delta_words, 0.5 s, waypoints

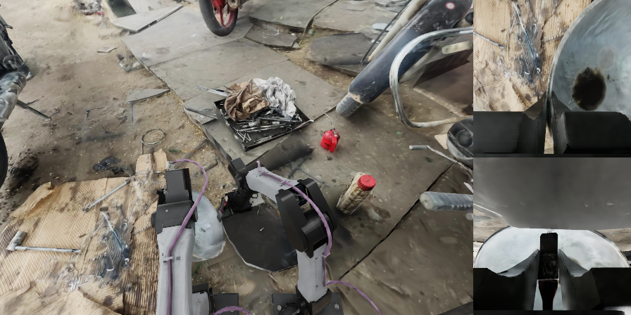R -45 753 346, -35 93 -12, 39 3 -92, 24. L -225 605 266, -56 71 43, 83 51 24, 4. Camera 763, 0 77 64, 100 -1 0

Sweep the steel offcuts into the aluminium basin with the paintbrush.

R right 36 up 30 near 10 tipnear 1 cw 8 close 24 L right 0 tipaway 0 close 4
